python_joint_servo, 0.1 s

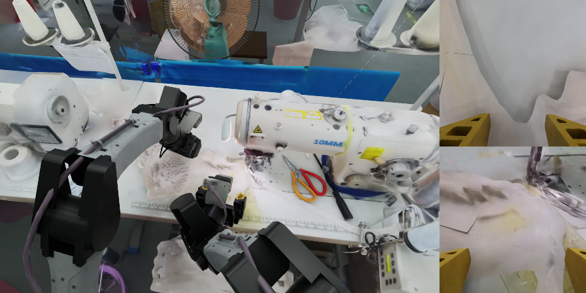R joints 47 126 61 21 54 31, 409 15 24, 88 -24 -41, -21 -97 10, 73. L joints -7 132 106 -41 5 9, 532 150 51, 38 -13 -91, -30 -95 1, 42. Camera 94 -8 670, 59 7 -80, 13 -99 0
right.servo_j([0.820, 2.198, 1.066, 0.367, 0.940, 0.548])
right.gripper.move(0.073)
left.servo_j([-0.125, 2.298, 1.849, -0.715, 0.095, 0.161])
left.gripper.move(0.042)

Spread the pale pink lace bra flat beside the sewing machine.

right.gripper.move(0.075)
left.servo_j([-0.112, 2.277, 1.857, -0.709, 0.086, 0.162])
